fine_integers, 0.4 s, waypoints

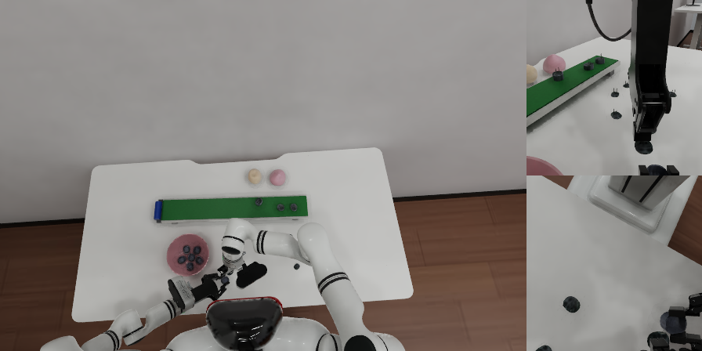R 252 67 84, -8 13 -99, -48 86 16, 1. L 221 95 59, 40 -75 -52, -88 -48 1, 23. Camera 65 -43 1296, 40 -2 -92, -8 -100 -1
25214,6709,8436,7728,-29870,-2299,79,22101,9522,5900,20439,-12110,11373,2335

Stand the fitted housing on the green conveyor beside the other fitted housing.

25180,6906,8464,7602,-29924,-2304,0,22294,9779,5919,20472,-12166,11392,1710
